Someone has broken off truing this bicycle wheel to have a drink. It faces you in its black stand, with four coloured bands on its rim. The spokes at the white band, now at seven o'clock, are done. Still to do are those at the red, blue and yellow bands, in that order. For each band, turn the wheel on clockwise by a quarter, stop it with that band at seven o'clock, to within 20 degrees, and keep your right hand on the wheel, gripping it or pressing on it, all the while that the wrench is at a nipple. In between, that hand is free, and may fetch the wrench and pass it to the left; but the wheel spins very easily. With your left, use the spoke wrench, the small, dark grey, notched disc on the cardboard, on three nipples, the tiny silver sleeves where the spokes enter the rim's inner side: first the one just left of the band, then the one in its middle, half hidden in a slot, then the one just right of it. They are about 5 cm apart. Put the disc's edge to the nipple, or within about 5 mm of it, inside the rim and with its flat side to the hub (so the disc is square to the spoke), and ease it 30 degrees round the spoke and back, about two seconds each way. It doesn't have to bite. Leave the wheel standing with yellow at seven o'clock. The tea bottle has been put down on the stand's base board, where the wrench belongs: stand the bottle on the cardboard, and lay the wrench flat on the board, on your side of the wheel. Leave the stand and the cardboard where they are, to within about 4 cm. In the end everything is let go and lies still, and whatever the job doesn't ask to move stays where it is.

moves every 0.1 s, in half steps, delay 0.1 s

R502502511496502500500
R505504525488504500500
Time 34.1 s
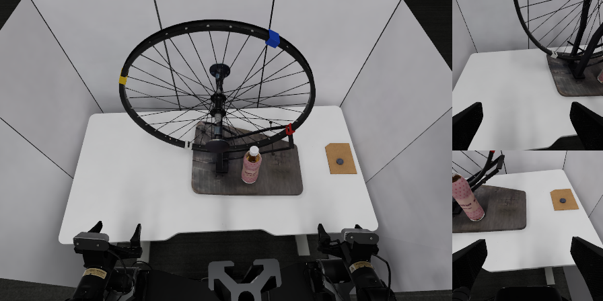C560 R579697297498554584600505499099 L427687296504542591600504494100

R514508556474510500489
R523510586465516499489
R529512607459520497483
R529502588474516500488
R538508600471514500495
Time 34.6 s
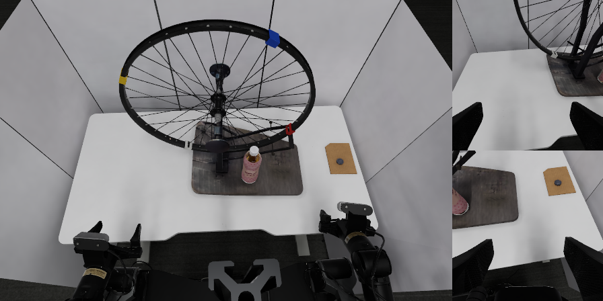C560 R583701309506573568599504488081 L427687296504542591600504494100

R545520619467510503489
R553532639462514504489
R564542641462516504486
R571550638466516504491
R574560633471514505490
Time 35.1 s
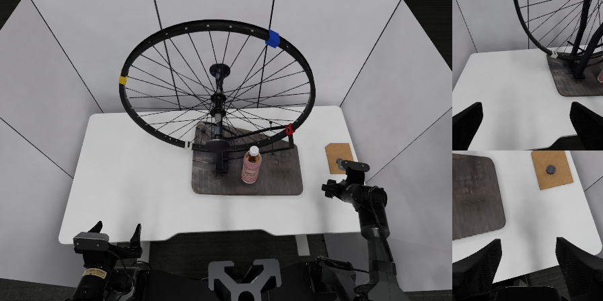C560 R592708334507590543597503478062 L427687296504542591600504494100

R574568629472512506493
R576572625476512504495
R575576620478510505500
R573584611478510505500
R575588605477510507500
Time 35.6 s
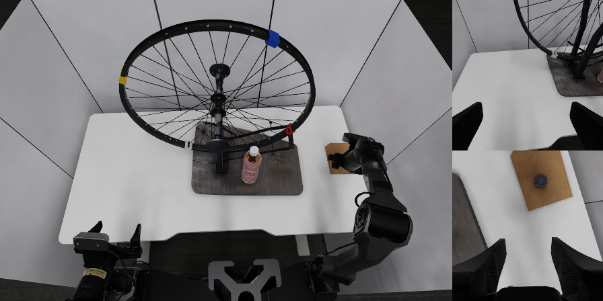C560 R606724361505597523595502469053 L427687296504542591600504494100

R566584593481510507500
R561578579485508505500
R543558556489506502500
R530540538492504502500
R517520518494502501500
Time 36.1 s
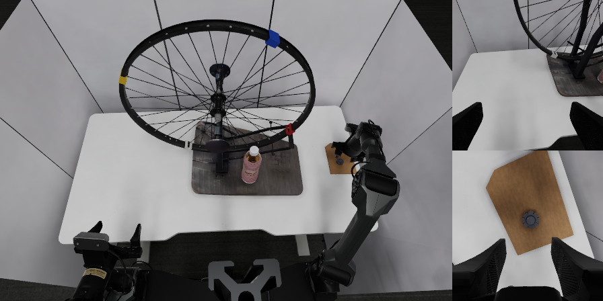C560 R618742380503599512593502464053 L427687296504542591600504494100

R513508506
R510502499
R508500498
R506500499
R506500499
R506500499
